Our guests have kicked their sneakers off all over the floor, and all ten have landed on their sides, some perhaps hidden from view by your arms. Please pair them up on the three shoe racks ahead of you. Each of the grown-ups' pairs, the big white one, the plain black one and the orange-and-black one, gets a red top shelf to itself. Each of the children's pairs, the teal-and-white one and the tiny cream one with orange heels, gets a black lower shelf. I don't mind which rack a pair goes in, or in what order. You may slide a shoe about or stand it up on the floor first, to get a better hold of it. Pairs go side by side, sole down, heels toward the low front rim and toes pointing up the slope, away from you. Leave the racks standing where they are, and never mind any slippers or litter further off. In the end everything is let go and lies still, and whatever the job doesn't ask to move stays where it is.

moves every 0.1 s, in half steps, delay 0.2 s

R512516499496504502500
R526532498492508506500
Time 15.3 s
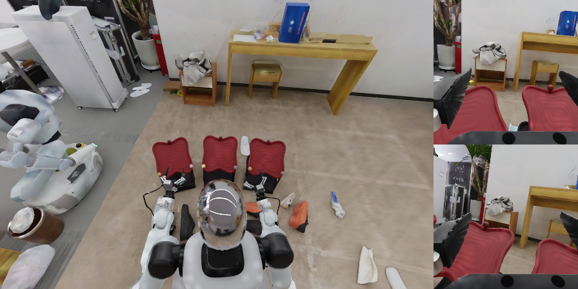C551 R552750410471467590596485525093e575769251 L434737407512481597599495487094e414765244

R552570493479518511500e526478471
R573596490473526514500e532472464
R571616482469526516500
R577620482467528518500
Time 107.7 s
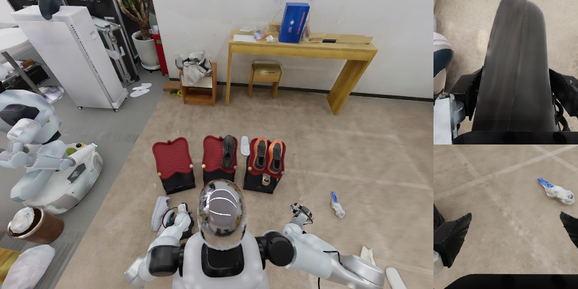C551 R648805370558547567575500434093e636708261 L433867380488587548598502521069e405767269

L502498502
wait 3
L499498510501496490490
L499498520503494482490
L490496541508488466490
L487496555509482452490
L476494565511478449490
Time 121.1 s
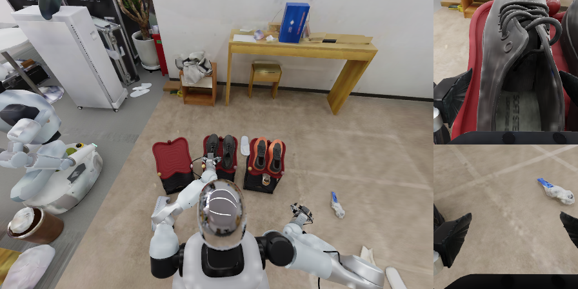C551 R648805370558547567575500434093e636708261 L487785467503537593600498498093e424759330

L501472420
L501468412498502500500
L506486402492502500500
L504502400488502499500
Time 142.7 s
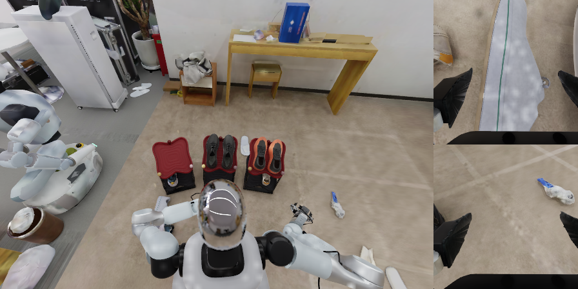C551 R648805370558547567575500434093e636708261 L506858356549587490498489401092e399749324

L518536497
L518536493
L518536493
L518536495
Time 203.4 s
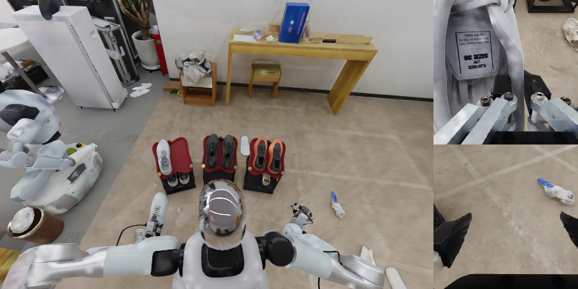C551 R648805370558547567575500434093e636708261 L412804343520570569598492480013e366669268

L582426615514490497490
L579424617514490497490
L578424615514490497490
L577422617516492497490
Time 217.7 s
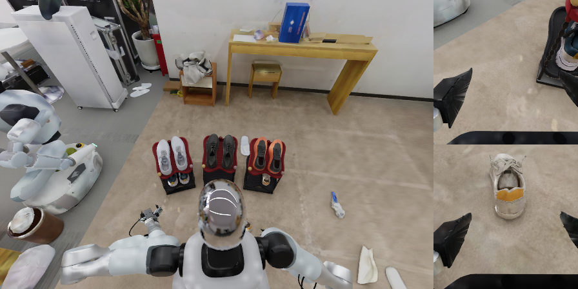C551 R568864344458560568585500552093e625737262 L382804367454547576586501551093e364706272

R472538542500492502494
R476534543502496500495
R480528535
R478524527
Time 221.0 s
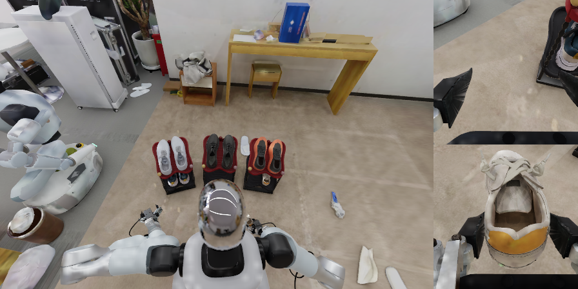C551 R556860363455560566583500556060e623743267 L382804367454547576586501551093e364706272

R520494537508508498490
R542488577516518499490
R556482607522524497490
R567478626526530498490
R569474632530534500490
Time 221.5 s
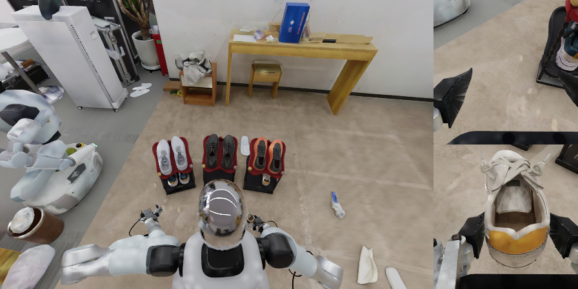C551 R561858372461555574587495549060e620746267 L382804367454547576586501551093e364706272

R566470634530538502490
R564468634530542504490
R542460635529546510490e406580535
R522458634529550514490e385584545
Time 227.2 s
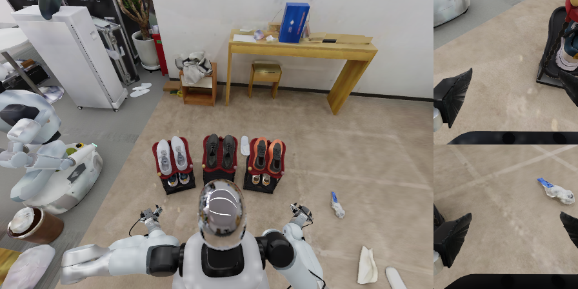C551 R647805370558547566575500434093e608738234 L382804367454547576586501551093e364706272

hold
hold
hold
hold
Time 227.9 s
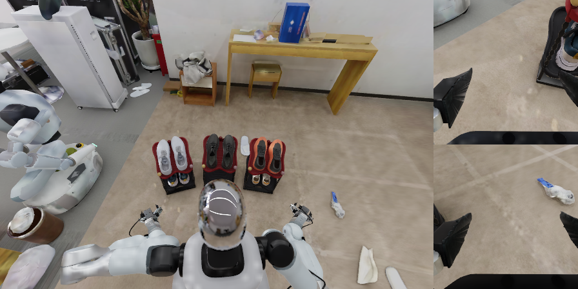C551 R648805370558547566575500434093e608738234 L382804367454547576586501551093e364706272

done
